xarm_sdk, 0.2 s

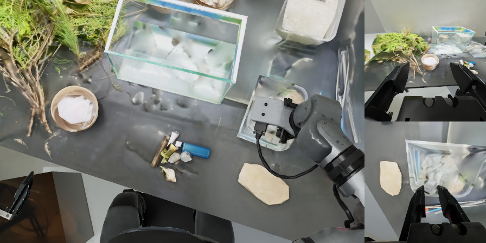R 254 -239 82, 1 5 -100, 96 -28 0, 25. L 160 281 178, 89 -37 -26, -37 -93 6, 80. Camera 146 5 850, 15 -4 -99, 1 -100 5
right.set_servo_cartesian([253.7, -239.0, 81.8, -180.0, -3.1, 74.0])
right.set_gripper_position(264)
left.set_servo_cartesian([159.8, 280.8, 177.7, 167.4, -74.7, -9.4])
left.set_gripper_position(850)

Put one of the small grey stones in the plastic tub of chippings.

right.set_servo_cartesian([253.3, -240.1, 80.3, -179.9, -2.7, 73.6])
right.set_gripper_position(204)
left.set_servo_cartesian([159.7, 280.7, 177.8, 167.5, -74.7, -9.5])
